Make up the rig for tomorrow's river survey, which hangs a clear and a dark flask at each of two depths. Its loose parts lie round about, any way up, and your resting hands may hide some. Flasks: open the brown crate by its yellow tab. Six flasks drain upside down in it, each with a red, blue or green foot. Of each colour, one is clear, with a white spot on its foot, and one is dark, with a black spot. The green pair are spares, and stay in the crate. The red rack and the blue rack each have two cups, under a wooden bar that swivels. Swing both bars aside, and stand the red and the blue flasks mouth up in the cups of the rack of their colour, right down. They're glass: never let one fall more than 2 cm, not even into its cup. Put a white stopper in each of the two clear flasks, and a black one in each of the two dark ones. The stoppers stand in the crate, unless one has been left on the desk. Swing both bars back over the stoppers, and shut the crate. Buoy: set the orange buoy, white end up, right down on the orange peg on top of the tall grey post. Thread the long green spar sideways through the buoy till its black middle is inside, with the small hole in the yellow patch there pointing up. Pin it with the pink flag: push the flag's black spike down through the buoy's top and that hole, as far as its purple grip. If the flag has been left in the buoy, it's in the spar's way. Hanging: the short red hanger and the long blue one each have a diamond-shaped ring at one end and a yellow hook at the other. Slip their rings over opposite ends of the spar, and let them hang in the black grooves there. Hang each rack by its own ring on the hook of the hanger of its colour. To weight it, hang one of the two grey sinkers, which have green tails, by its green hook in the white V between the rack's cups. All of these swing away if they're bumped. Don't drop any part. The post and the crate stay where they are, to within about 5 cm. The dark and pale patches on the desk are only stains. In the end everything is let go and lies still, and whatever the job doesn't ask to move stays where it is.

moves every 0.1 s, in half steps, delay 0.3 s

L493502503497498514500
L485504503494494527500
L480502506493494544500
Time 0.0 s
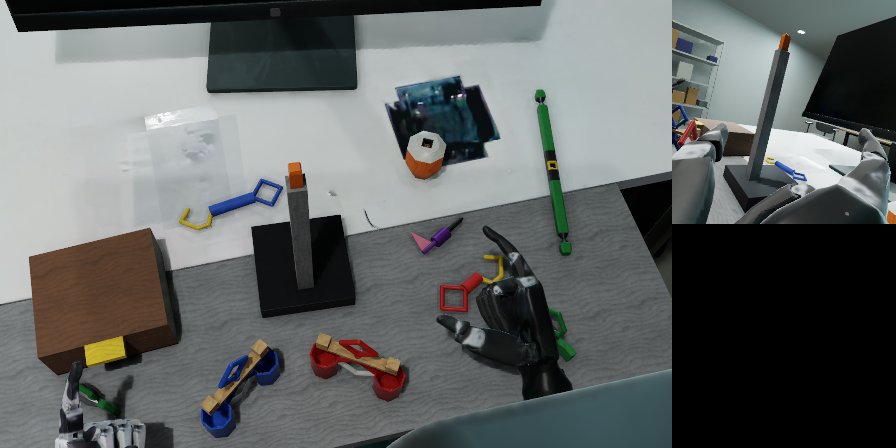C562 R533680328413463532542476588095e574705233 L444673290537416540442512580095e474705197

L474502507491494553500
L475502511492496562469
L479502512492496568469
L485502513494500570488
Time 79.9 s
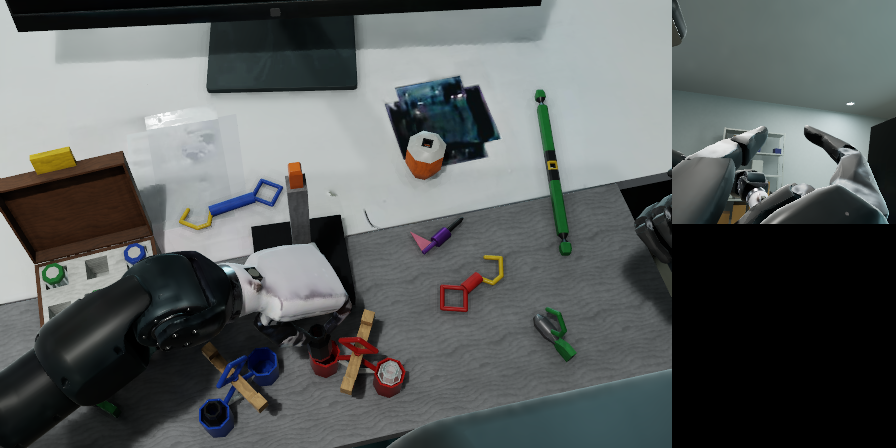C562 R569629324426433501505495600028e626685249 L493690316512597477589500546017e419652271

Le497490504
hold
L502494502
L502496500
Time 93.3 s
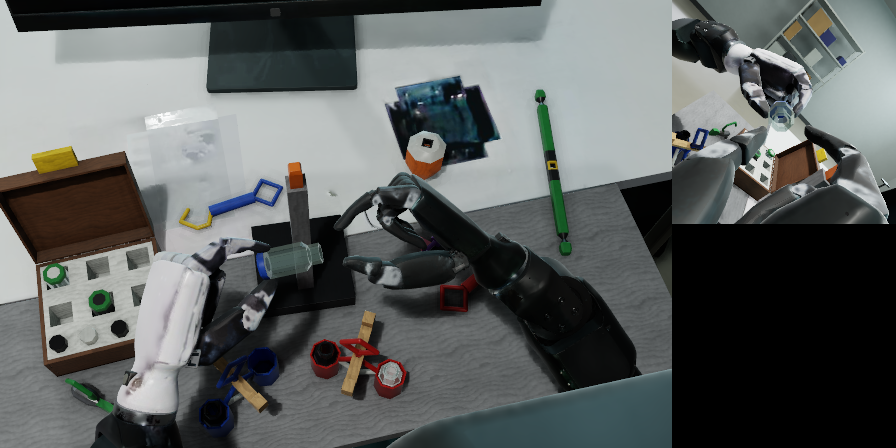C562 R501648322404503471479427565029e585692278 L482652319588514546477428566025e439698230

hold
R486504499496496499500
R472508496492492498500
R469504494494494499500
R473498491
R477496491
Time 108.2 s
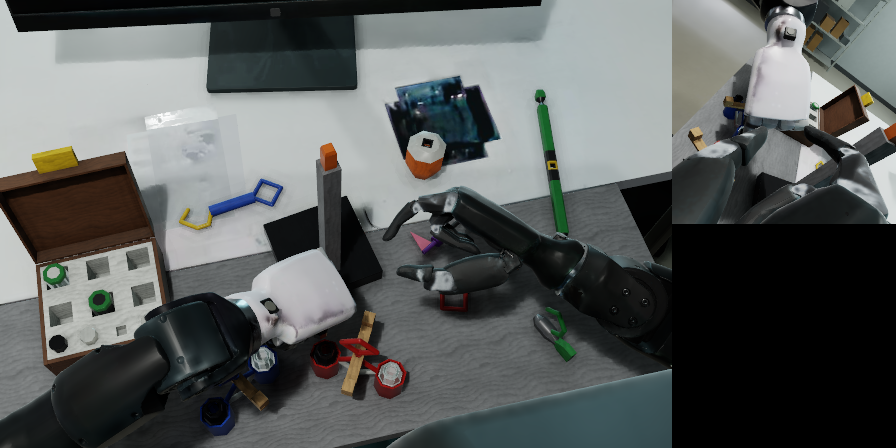C562 R513658325407526476465446577028e616670288 L495690316501600503588498547016e420661267

L498516500e492490498
L494514499
L493506503
L493504505
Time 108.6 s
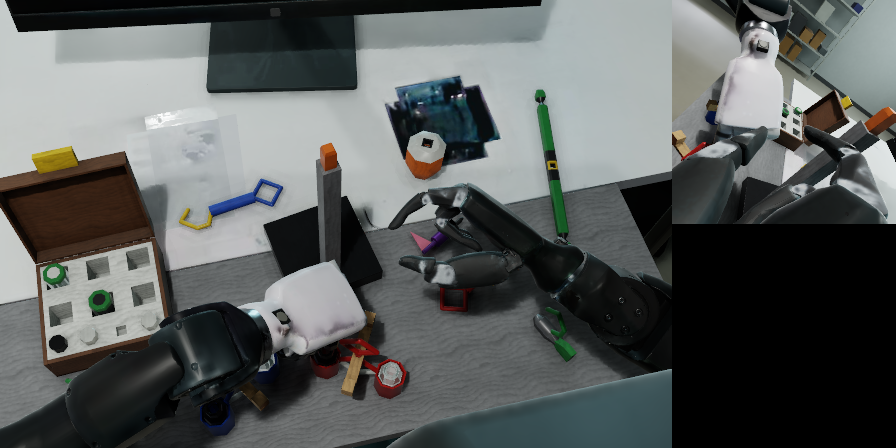C562 R514657327404518480473444578028e614674285 L497693315502600501590497545016e421662267

L495504503
L495502503
L495502503
L496502501
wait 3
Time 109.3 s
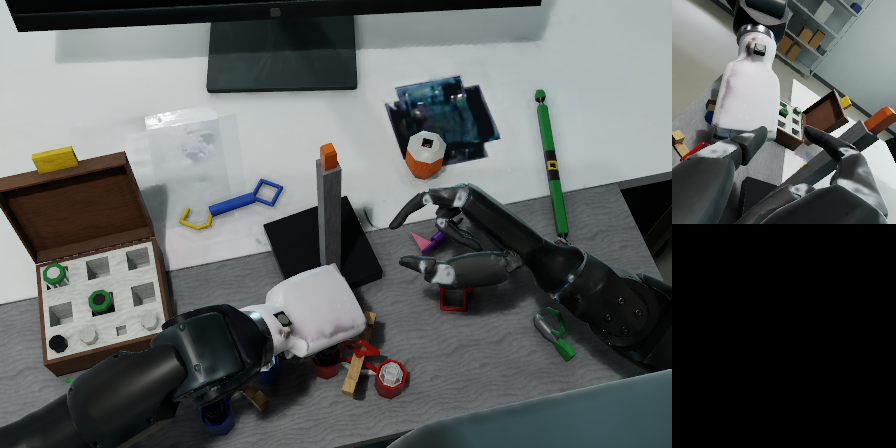C562 R514657327404518480473443578028e614674285 L497694315502600501589498545016e421662267

hold
L497504504502500498500
L495506505503500496500
L491510502501500494500
L492514500501500494500
L494512499
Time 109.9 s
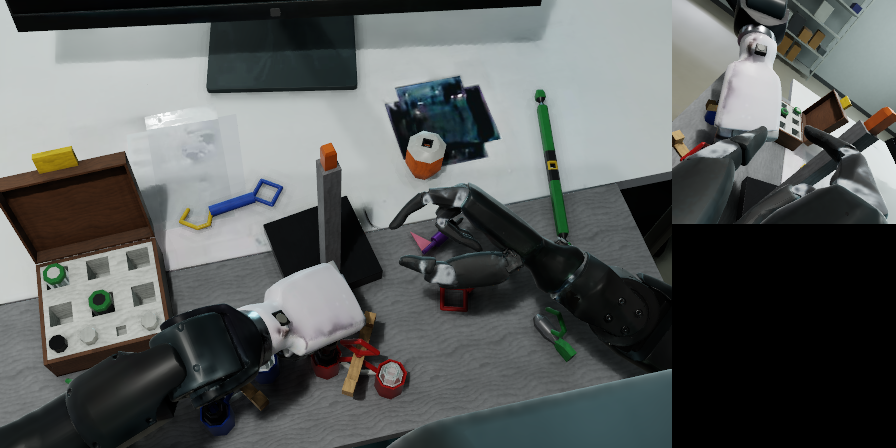C562 R514657327404518480473443578028e614674285 L496694316503600503589496545016e421662267

L498506498e494494499
L501504496e495490503
L501508496
L502508498
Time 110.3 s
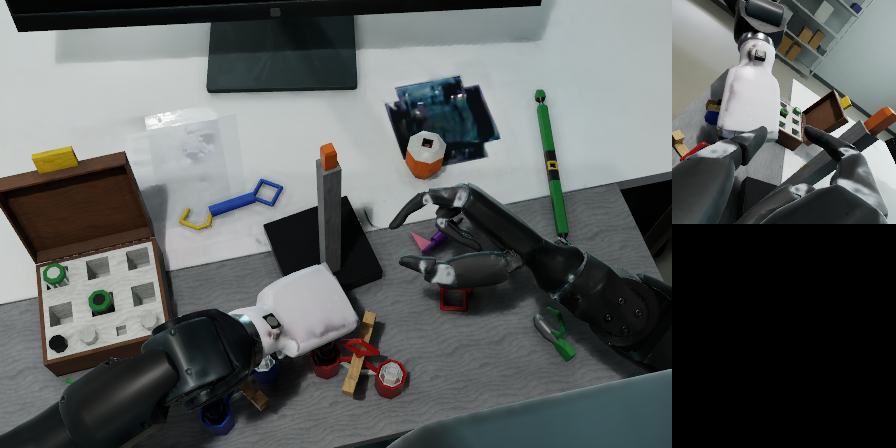C562 R514657327404518480473443578029e614674285 L495696317506600504589493546016e420663265

L502508498
L502508498
L502508498
L502512498e497492504
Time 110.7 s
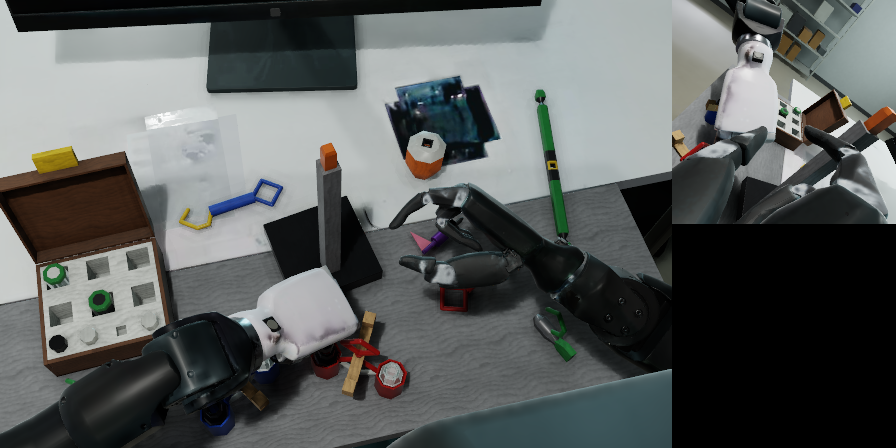C562 R514657327404518480473443578029e614674285 L495697316505600504589493545016e419662265

L502514498e497492504
L500512498
L498510500
L500506500
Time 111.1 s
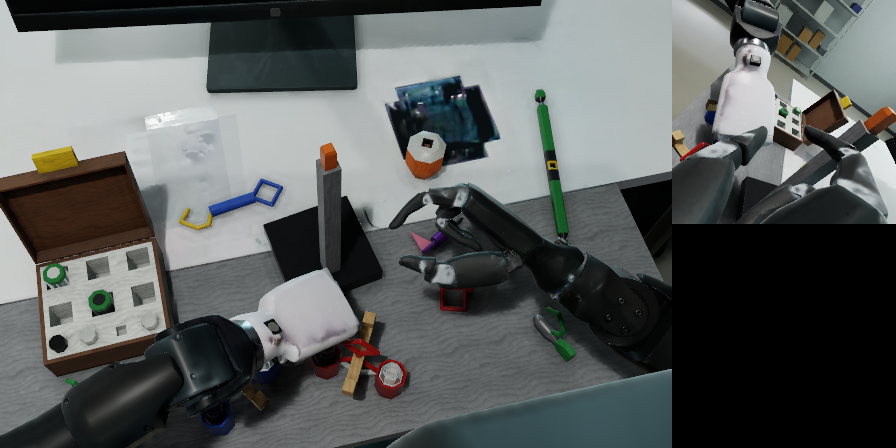C562 R514657327404518480473443578029e614674285 L496699316506600504589493545016e419662265

L500504498
hold
hold
L500502498500500500530
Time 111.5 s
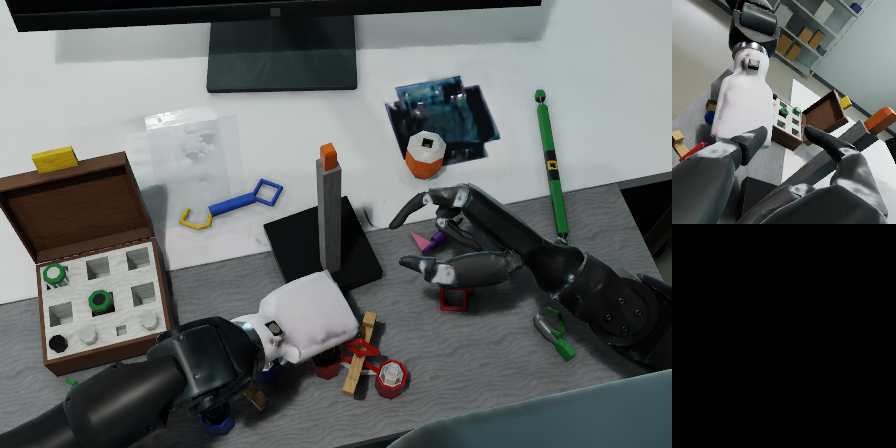C562 R514657327404518480473443578029e614674285 L496700316506600504589493545016e419662265

L500502498500500500530
L500502498498502500516
hold
hold
hold
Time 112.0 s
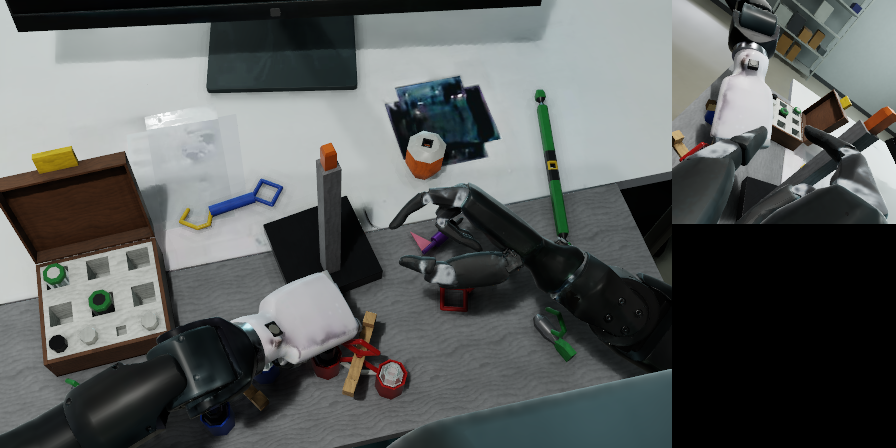C562 R514657327404518480473443578029e614674285 L495700316506600504589493545033e419662265

hold
L500480498
L500462498
L486444507502496502493
